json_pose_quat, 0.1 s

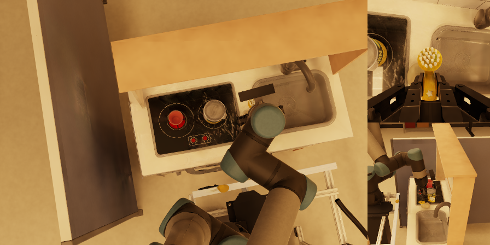R 369 -151 157, 19 -12 -97, 6 -99 14, 17. Camera 212 96 1415, 14 -2 -99, -18 -98 0
{"arm": {"position": [0.369, -0.151, 0.157], "rotation": [0.065, 0.993, 0.039, 0.092], "gripper": 0.017}}

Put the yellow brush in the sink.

{"arm": {"position": [0.385, -0.233, 0.089], "rotation": [0.086, 0.992, -0.003, 0.088], "gripper": 0.000}}
